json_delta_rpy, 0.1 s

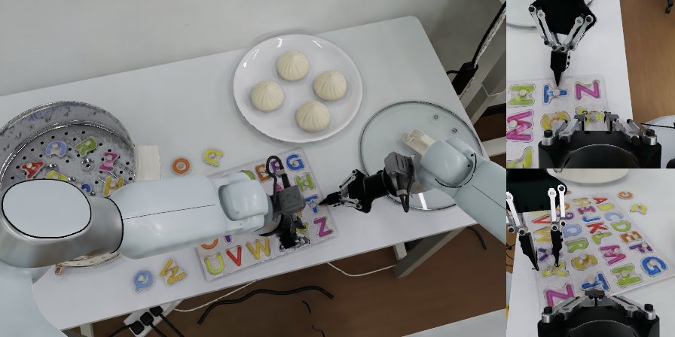R 462 -221 14, 18 69 -70, 97 -24 1, 0. L 402 -158 28, -3 -46 -89, -100 2 2, 25. Camera 118 33 1071, 40 -11 -91, -26 -96 0

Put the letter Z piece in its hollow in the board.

{"right": {"position": {"x": 0.0, "y": 0.0, "z": -0.6}}, "left": {"position": {"x": 6.5, "y": 9.1, "z": 19.4}, "rotation": {"roll": 0.1, "pitch": -0.5, "yaw": 2.8}}}
